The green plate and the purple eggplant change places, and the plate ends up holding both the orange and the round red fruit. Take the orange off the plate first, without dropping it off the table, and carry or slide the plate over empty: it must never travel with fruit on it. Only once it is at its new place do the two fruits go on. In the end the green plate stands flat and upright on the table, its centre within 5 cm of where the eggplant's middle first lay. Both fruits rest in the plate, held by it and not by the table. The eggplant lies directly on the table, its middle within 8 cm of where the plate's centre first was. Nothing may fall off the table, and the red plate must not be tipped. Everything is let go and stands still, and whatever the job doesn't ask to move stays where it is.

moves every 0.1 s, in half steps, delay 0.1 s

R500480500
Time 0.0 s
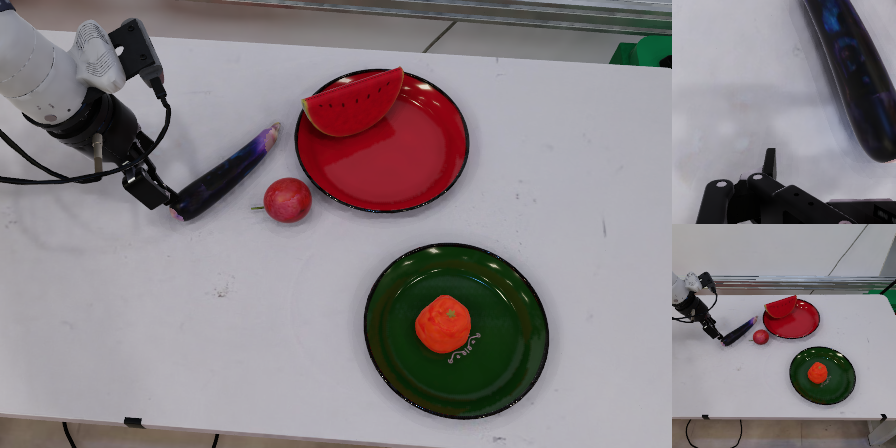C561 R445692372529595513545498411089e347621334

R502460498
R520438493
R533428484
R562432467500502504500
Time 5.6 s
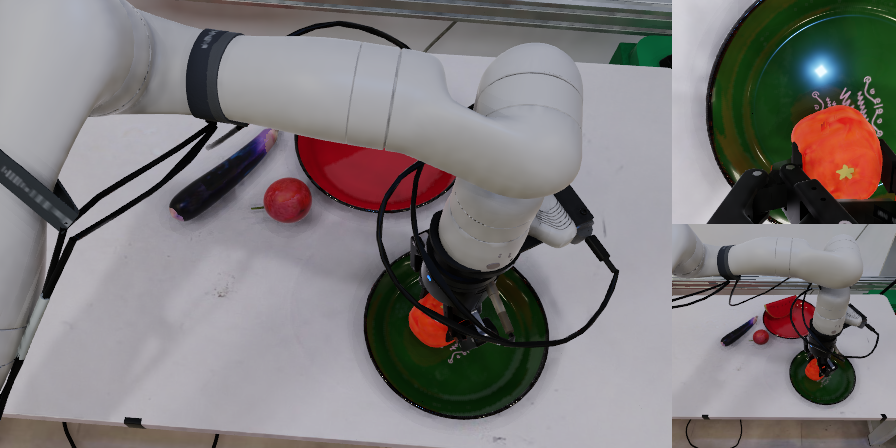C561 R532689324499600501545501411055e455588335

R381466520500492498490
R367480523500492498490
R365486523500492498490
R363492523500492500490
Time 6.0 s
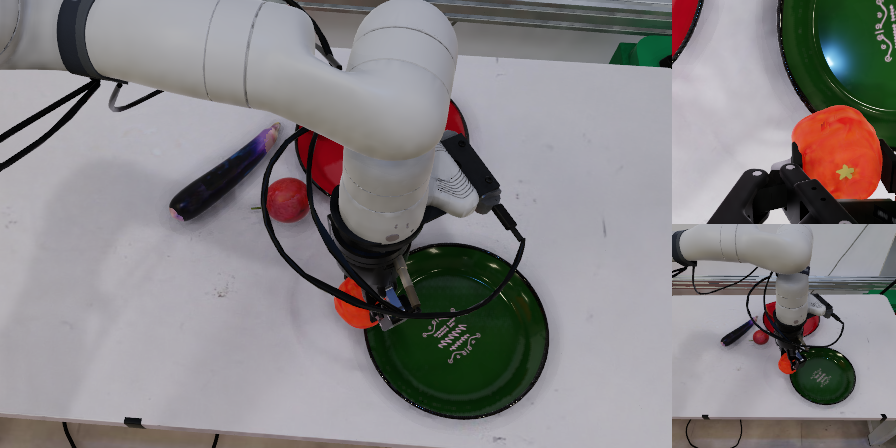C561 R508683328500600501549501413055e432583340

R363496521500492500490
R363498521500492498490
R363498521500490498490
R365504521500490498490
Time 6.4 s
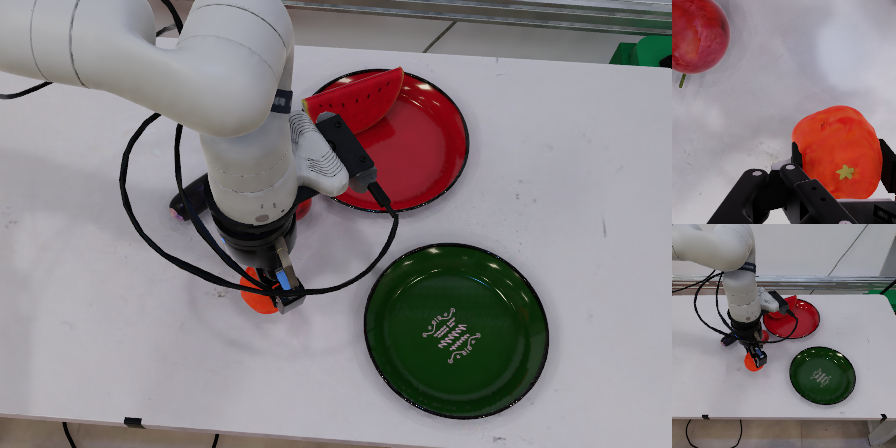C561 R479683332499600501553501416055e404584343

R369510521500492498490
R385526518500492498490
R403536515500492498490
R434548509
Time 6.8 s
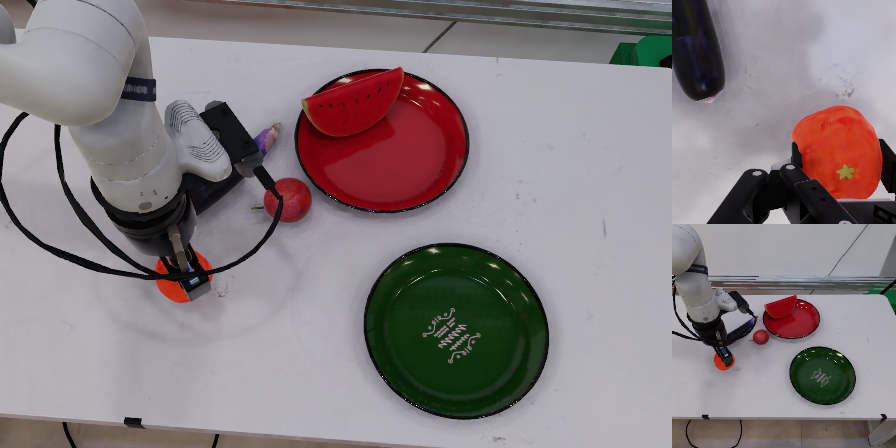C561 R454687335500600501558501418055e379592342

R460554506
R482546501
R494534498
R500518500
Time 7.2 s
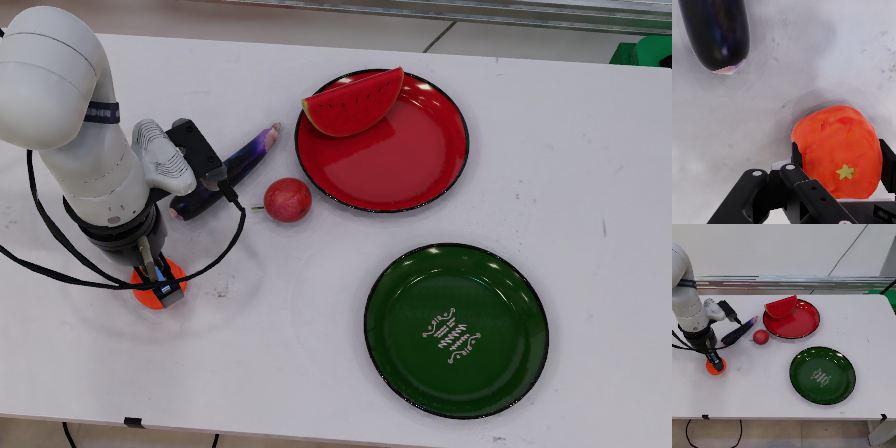C561 R447696337500600501559501419055e370600342

R500506500
hold
hold
R500498500500498500535
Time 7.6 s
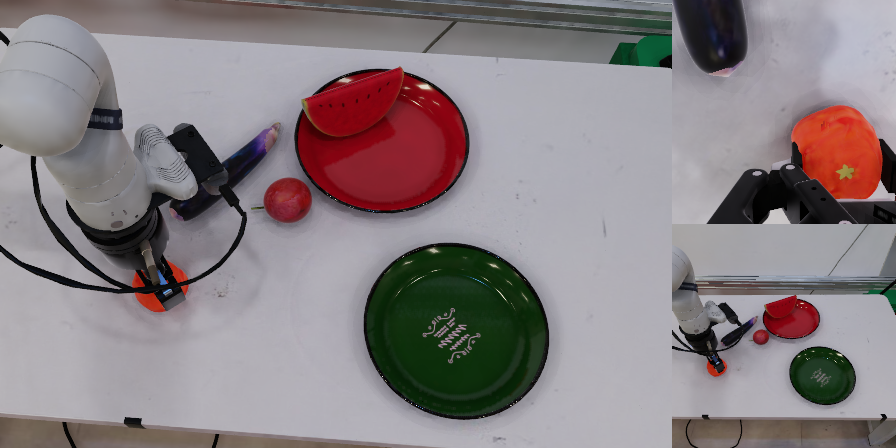C561 R447698337500600501559501419055e370600342

R500496500500498500535
R502478504500500500530
R504462508500500500512
R518456539
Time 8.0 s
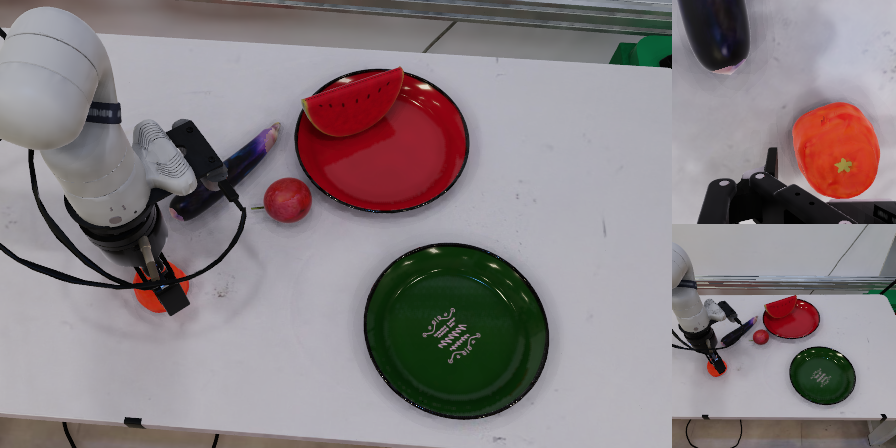C561 R447695337500600501560501420087e370599342

R527460565500498500500
R539472592500492500500
R546482606498488500500
R546492606498488502500
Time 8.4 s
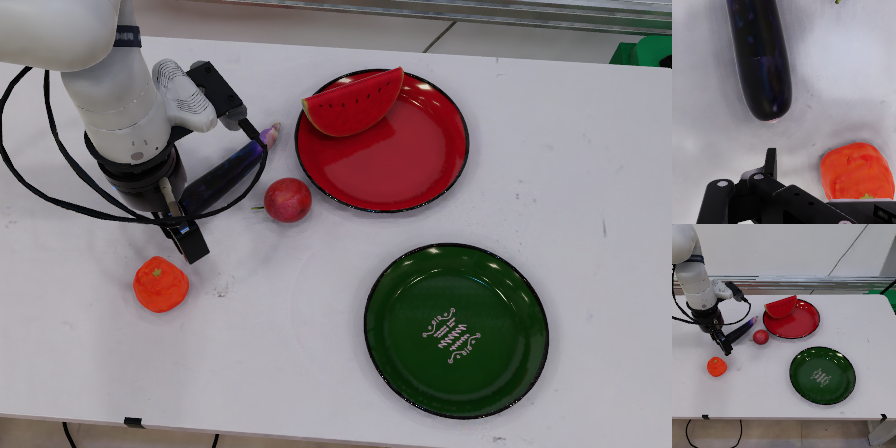C561 R452688349501600501561500421088e375597343

R543498598500488502500
R536500582500488502500
R532500570498488500500
R523502551498490500500
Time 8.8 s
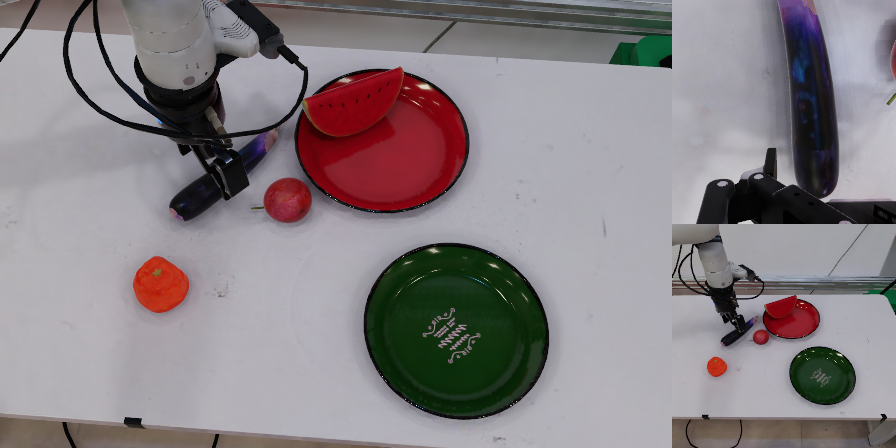C561 R462687371500600500568500427088e388597347

R516502539500492500500
R509502520
R504500506
hold
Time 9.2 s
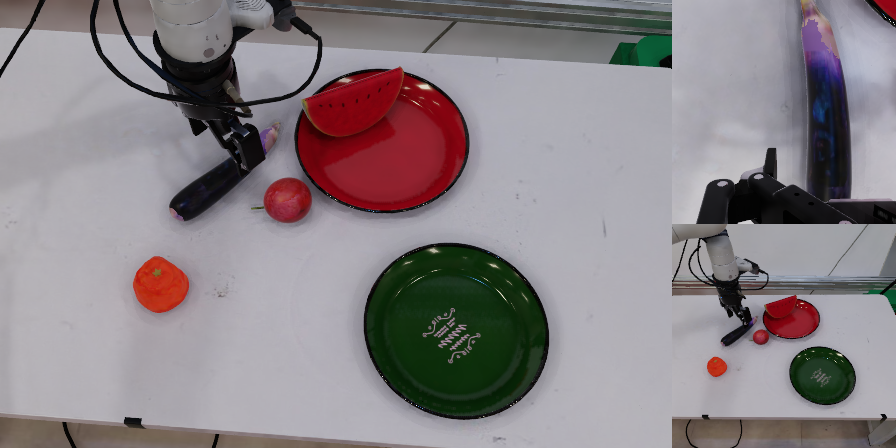C561 R465687378500600500571500430088e393597348

hold
hold
R502520500500494502480
R504540500500490502480
R502546498498492502486
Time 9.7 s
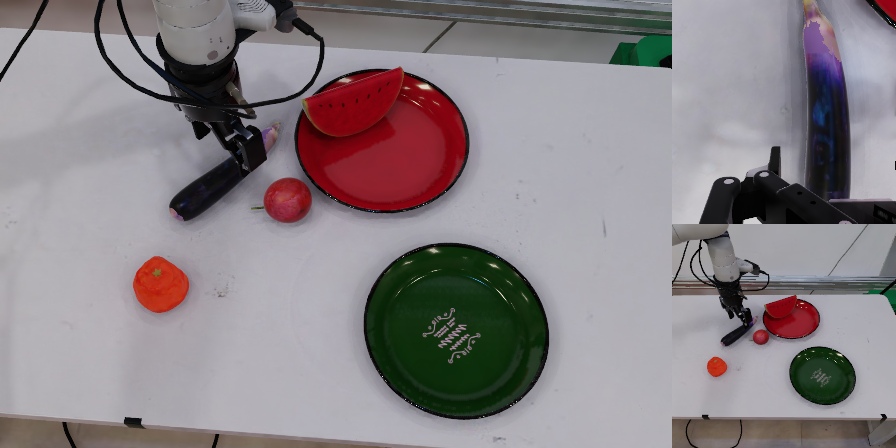C561 R465689378500600500573500432077e393598349

R500538500
R498530500
R498524500
R498522500
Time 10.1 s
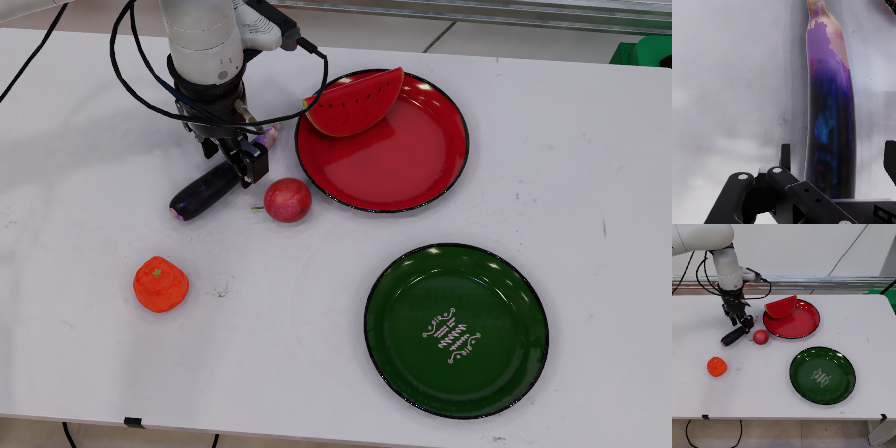C561 R466696378499600499575500434069e394601350

R498524500
R498514500
R498504500
hold
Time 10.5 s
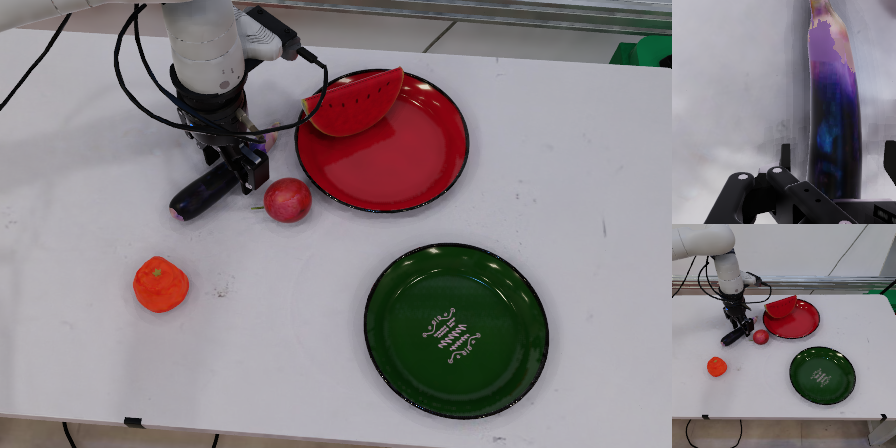C561 R466700378499600499575500434069e394602351

hold
R500500500502498500460
R500500500502498500460
R498500500500500500460
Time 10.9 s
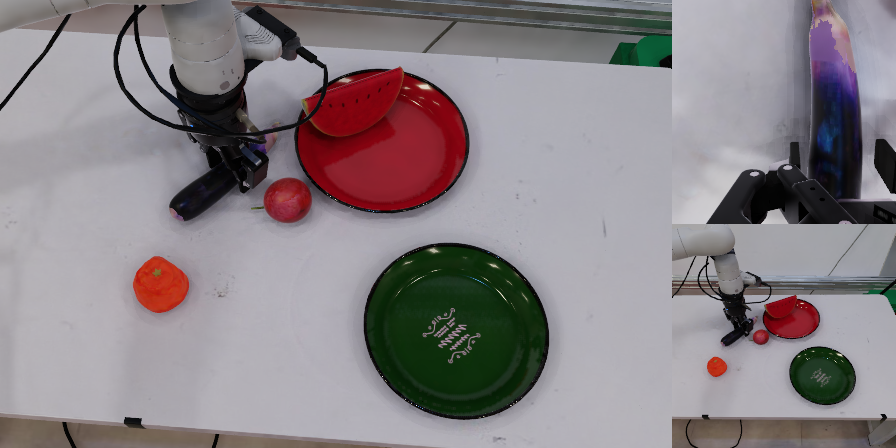C561 R466700378499600500576500435048e394602351

R498500500500500500462
R500500500500500500466
R500500500500500500467
R500500500500500500467
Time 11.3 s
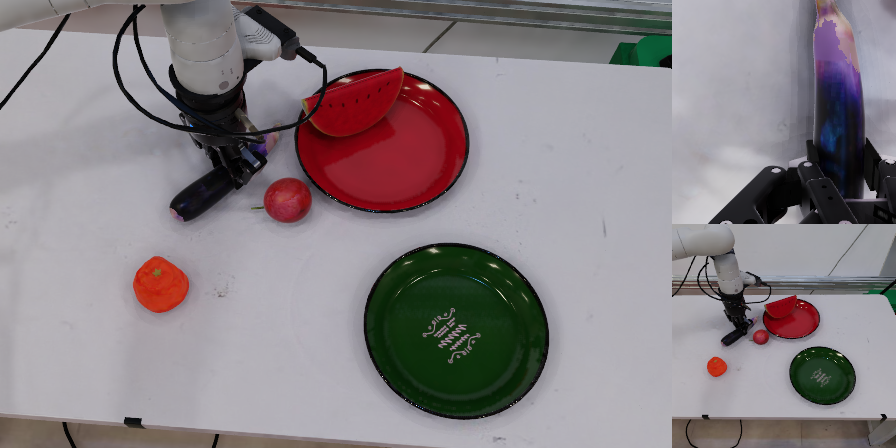C561 R465700378499600500575500434034e393602351

R500480500
R500458500
R504428498
R504412496
R505392490502504498490
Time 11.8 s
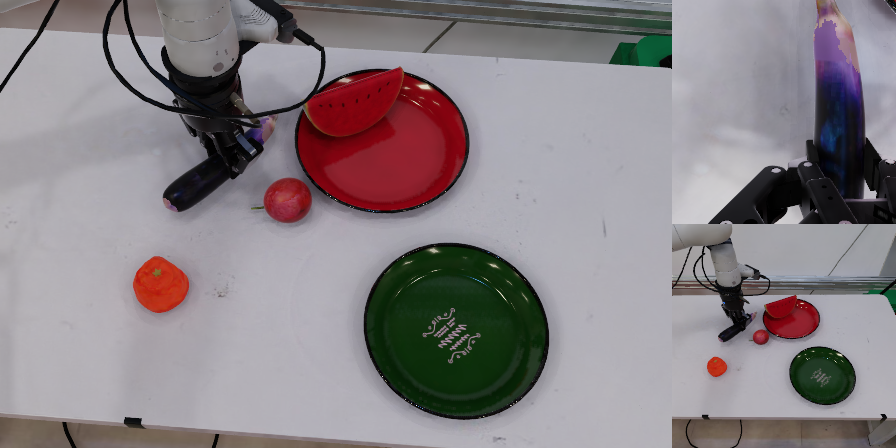C561 R465690377499600499576500435034e394598349

R507378480
R513400443
R519432409502504500490
R518470383500508500490e490446464
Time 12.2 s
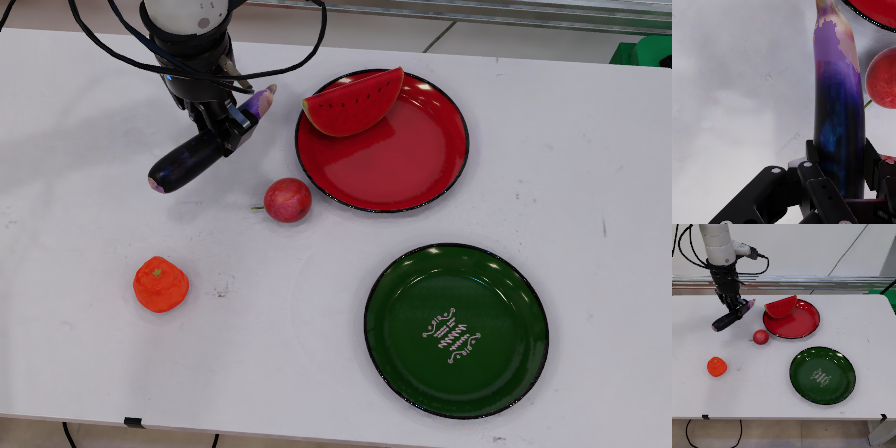C561 R466670369500600500575500434034e395587344

R519488375500506500490e490448464
R517512373
R519528375502506500490
R515560395502508500490
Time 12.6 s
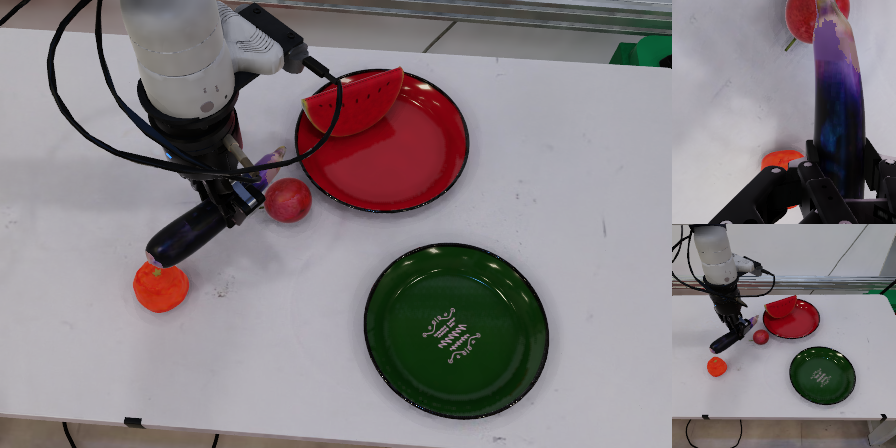C561 R470669343500600500574500432034e394580339

R512584415502506500490
R507596448
R504596470500506500490
R501582486
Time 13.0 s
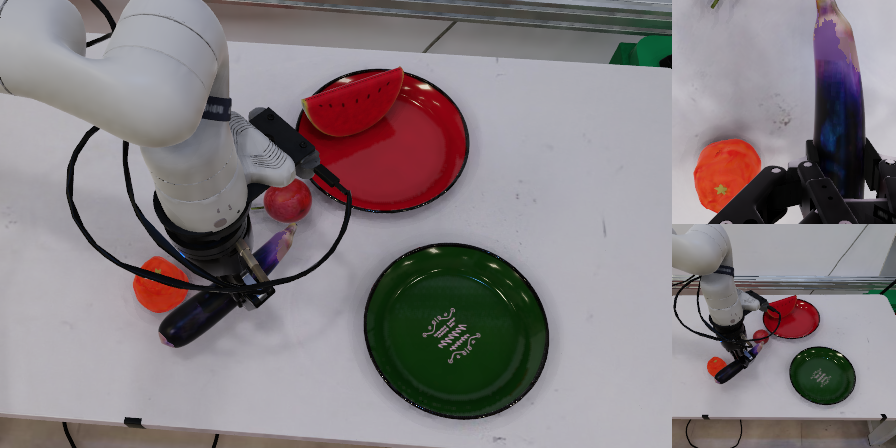C561 R473686328501600501572500430034e396581340

R499568490
R500548498
R498534498
R500516500
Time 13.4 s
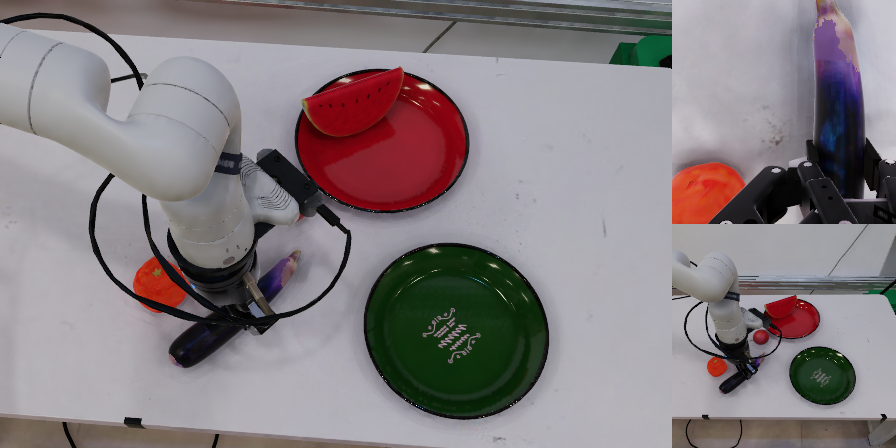C561 R473698327500600501571500429034e398585343

R500506500
hold
hold
R500498500500500500540
R500496500500500500540
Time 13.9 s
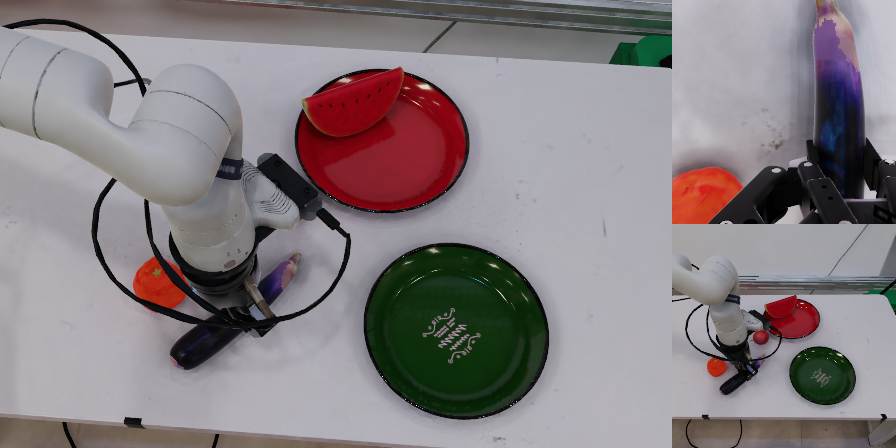C561 R473700327500600501571500429036e398586344

R500478502500500500540
R502460504500500500531
R511444527500500500517
R517436547500500500508
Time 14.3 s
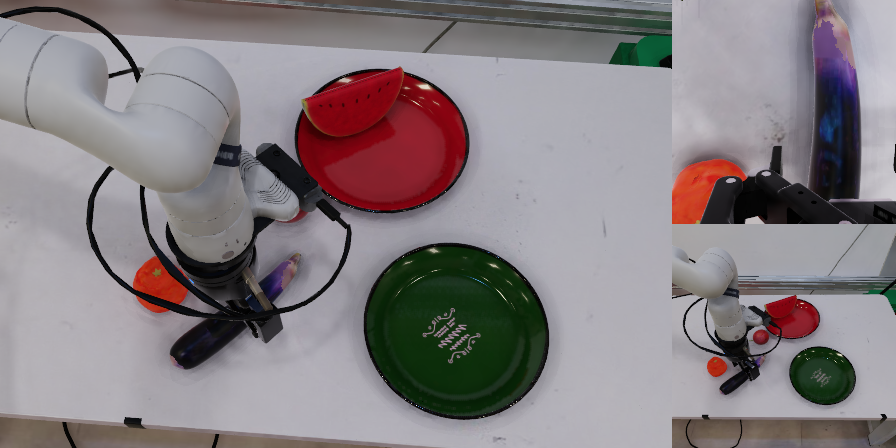C561 R473694328500600500570500429084e398585343

R528446581
R537460602
R538480606
R535490600
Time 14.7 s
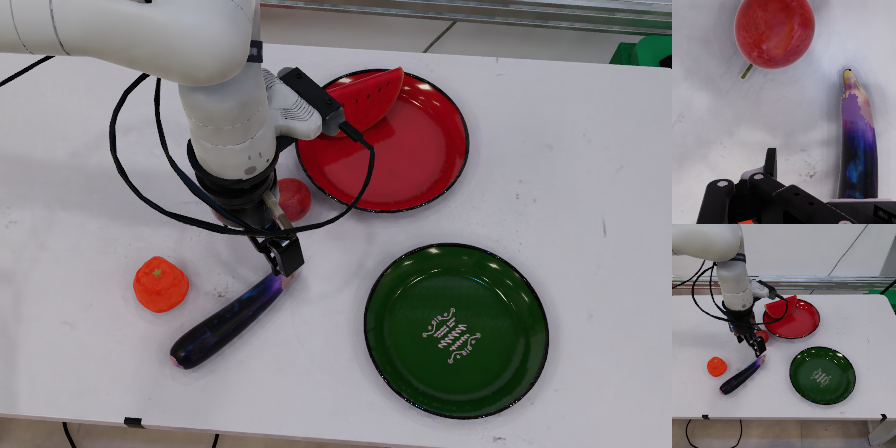C561 R479684346501600501570500429088e401584343

R528498585
R526500571
R519502551498500502500
R514502539
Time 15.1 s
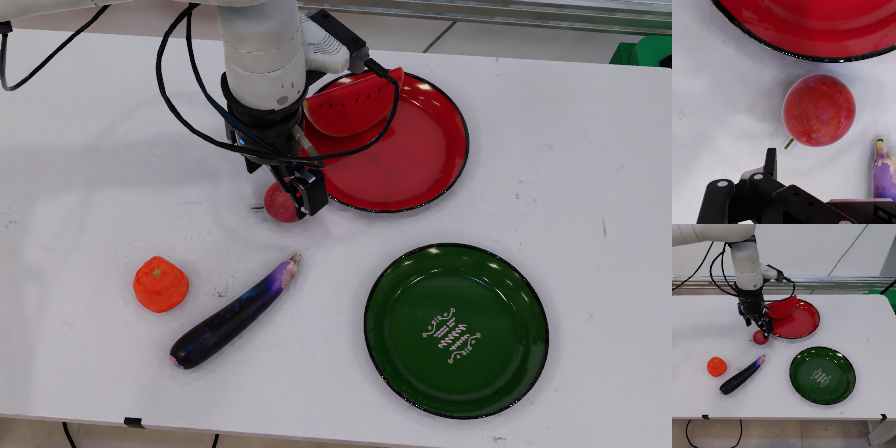C561 R485683363500600500570500429088e408587346

R507502520
R502500504
R502500498
hold
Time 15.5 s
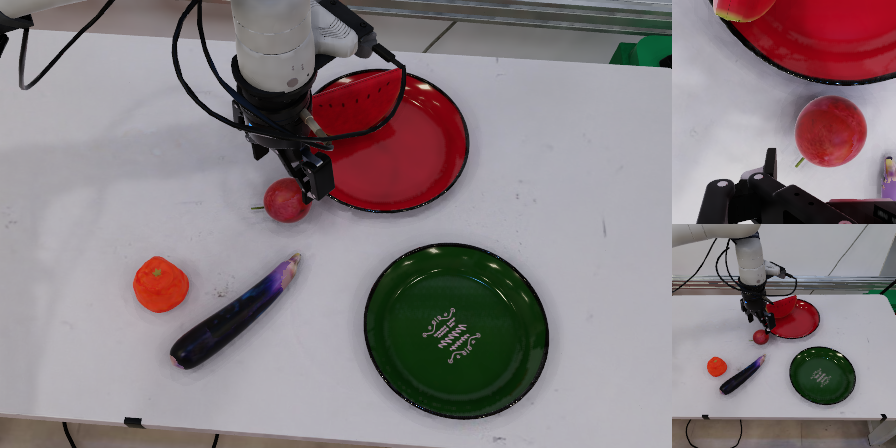C561 R486684366500600500570500429088e411589346

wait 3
R500520496
R500540492
R498546494
R498540498
R498530500
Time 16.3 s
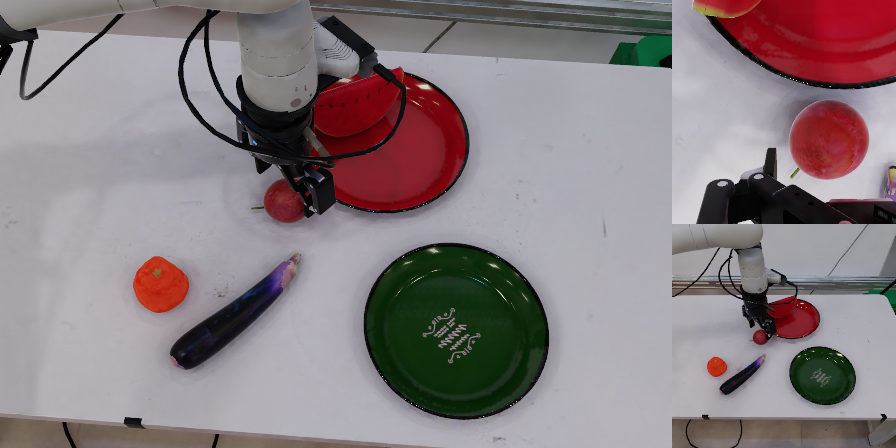C561 R487691365500600500570500429088e411591348

R498526500
R498522502
R498524500
R498514500
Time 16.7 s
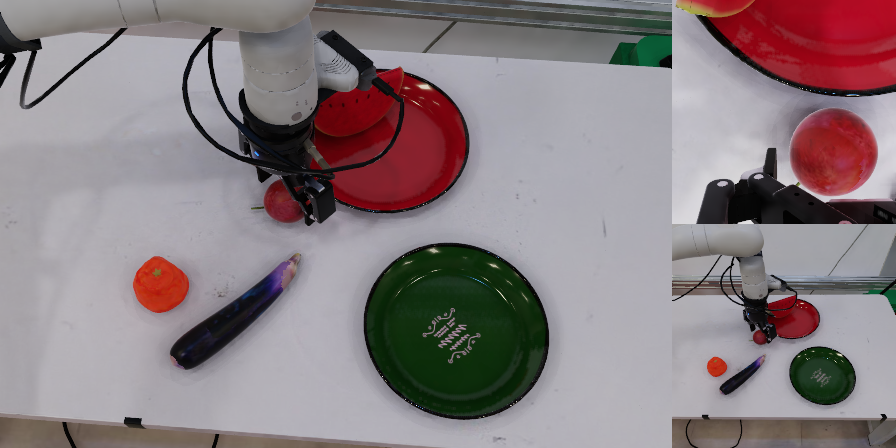C561 R486696365500600500570500429088e411593349

R498506500
hold
hold
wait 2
R500500500500500498460
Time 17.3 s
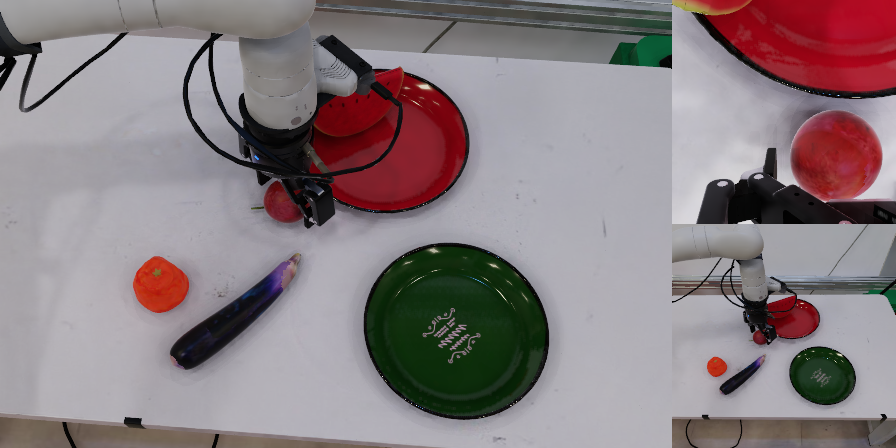C561 R486697365500600500570500429088e411594349

R500500500500500498460
R500498500500500500460
R502498500500500500460
R502498500500500500460
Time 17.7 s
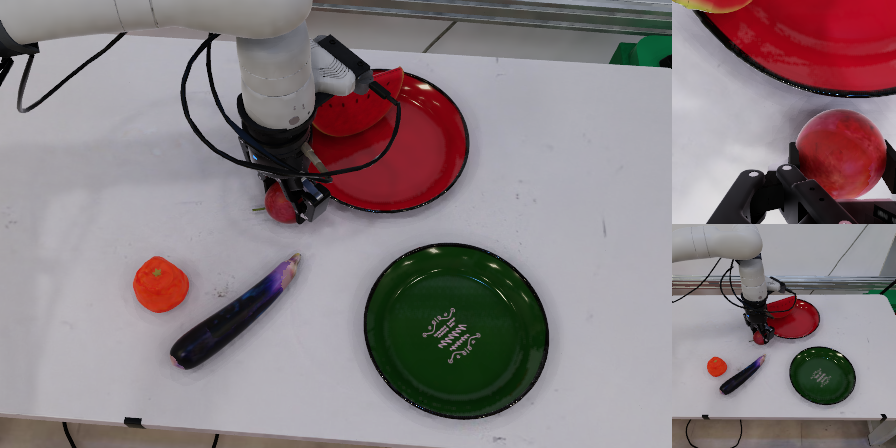C561 R486697365500600500570500429058e410594349

R502500500500500500460
R502500500500500500460
R494482498
R486464497
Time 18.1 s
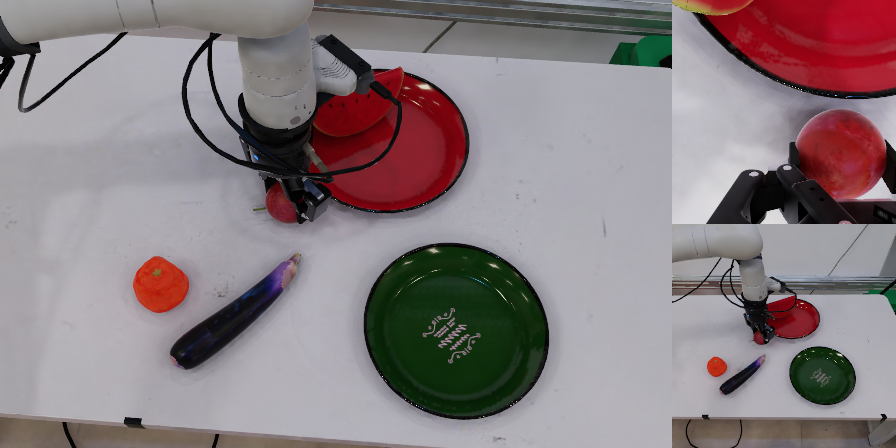C561 R486697365500600500570500429058e409594349

R456462492500496500490
R425472488500494500490
R395482481500492500490
R381488478500490498490
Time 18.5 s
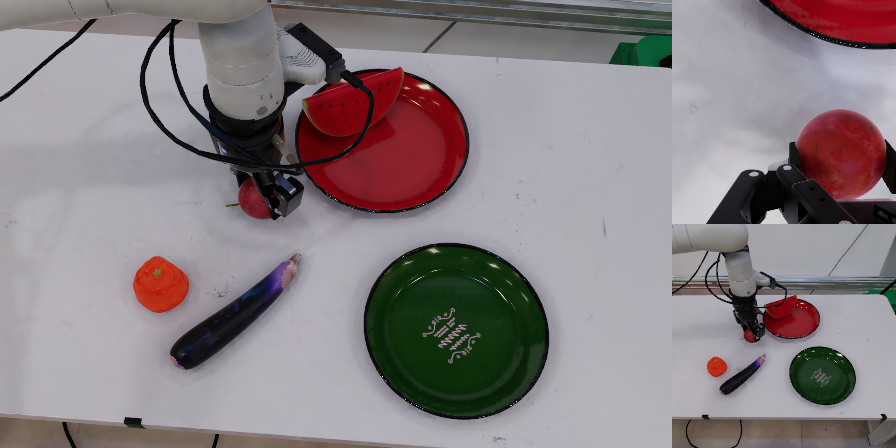C561 R475690363500600500572500431058e399592347

R371494477500490498490
R367498477500488498490
R370502475500488498490
R375504477500488498490
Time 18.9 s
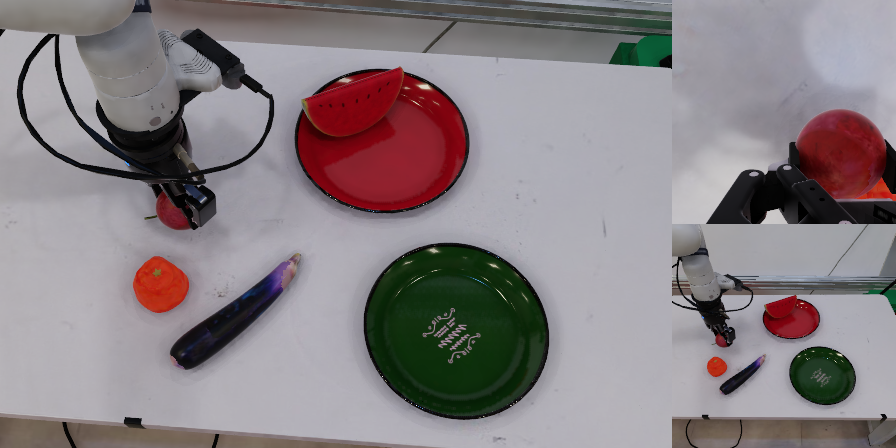C561 R449689357500600500577500436058e374595341

R389510478500490500490
R401514481500490500490
R425520484500492498490
R441528489
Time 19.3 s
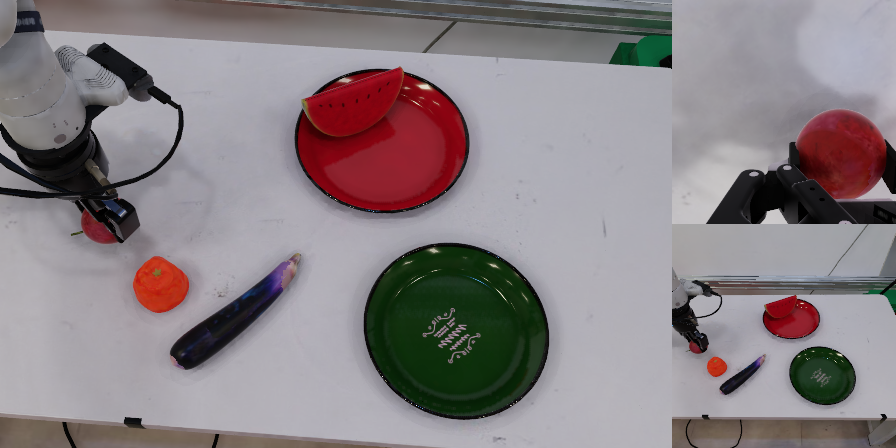C561 R428691353500600500581500441058e354604334

R470530494
R490530497
R500518498
R498506498e500494498
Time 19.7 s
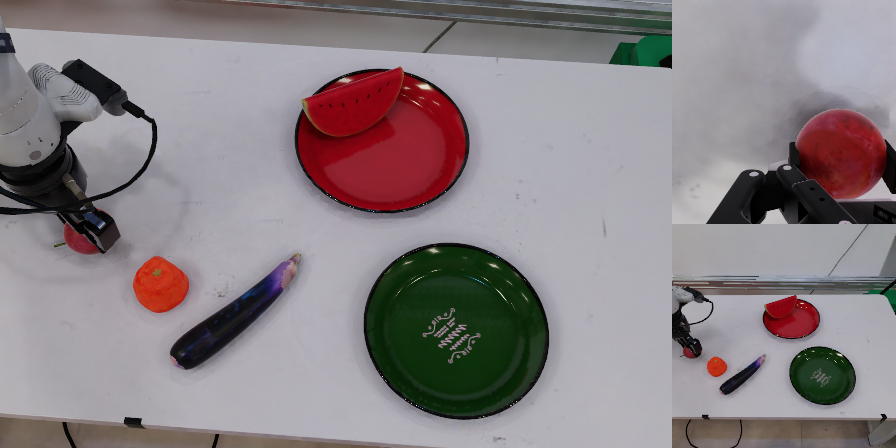C561 R422697352501600500582499442058e348610332

Re500490496
hold
hold
hold
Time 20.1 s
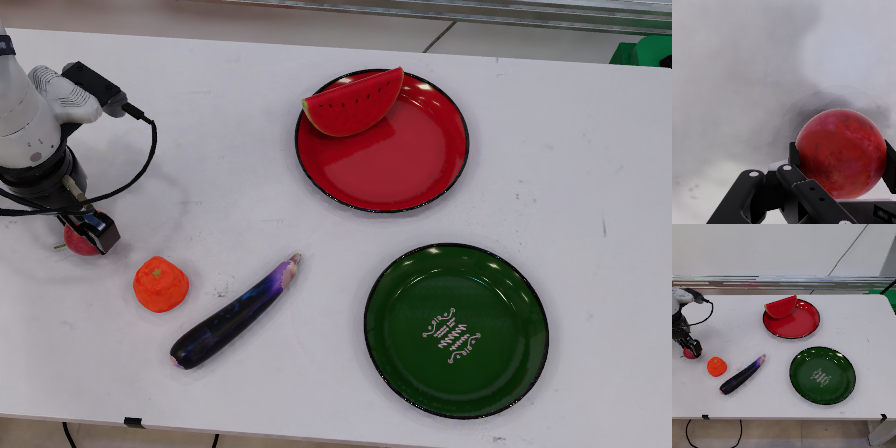C561 R422697352501600500582499443058e347610331

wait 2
R500498500500500500532
R500496500500500500532
R502478500500500500527
R504458500500500500509
